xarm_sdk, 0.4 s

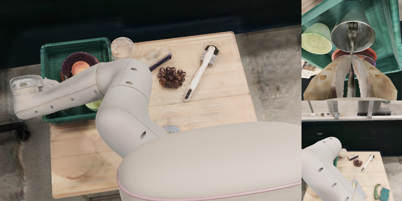R 663 299 126, 41 -25 -88, 53 85 0, 7. Camera 54 110 1362, 38 -8 -92, -20 -98 0
arm.set_servo_cartesian([662.7, 298.9, 126.4, 179.9, 28.9, 148.2])
arm.set_gripper_position(38)

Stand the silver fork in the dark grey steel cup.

arm.set_servo_cartesian([662.8, 298.0, 125.1, 179.7, 29.3, 148.0])
arm.set_gripper_position(252)
